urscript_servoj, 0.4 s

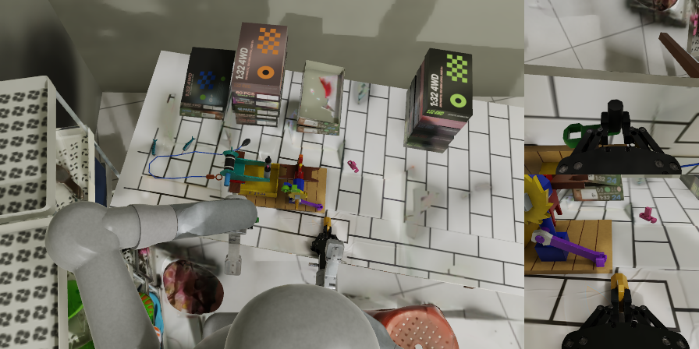R joints -9 32 -52 -107 27 -4 -58, 393 -148 23, 95 -10 -30, -10 -99 0, 5. L joints -95 25 126 -98 21 -13 -54, 404 112 18, 17 2 -98, 4 100 3, 16. Camera 68 54 1236, 38 -1 -93, 2 -100 2
servoj([-0.1532, 0.5553, -0.9006, -1.8619, 0.4764, -0.0680, -1.0165]) # right
rq_move(235) # right
servoj([-1.6571, 0.4342, 2.2048, -1.7119, 0.3631, -0.2252, -0.9443]) # left
rq_move(198) # left

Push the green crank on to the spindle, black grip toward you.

servoj([-0.1691, 0.5859, -0.8907, -1.9625, 0.4910, -0.0031, -1.0498]) # right
rq_move(255) # right
servoj([-1.7143, 0.4436, 2.1728, -1.7507, 0.3047, -0.2421, -0.9938]) # left
rq_move(242) # left
